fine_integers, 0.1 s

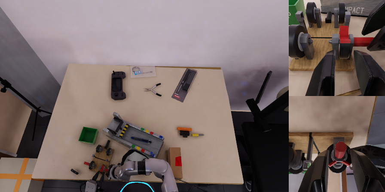R 181 180 49, 14 57 -81, -97 24 0, 29. L 164 221 37, 94 -23 -26, -24 -97 0, 25. Camera 67 -24 1099, 48 3 -88, 5 -100 -1
18056,17965,4915,-16075,20441,5184,2922,16363,22083,3663,23675,-2903,18171,2463

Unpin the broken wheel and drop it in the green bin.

18121,18181,4224,-16091,20511,5206,2803,16462,22197,3447,23727,-2911,18134,0
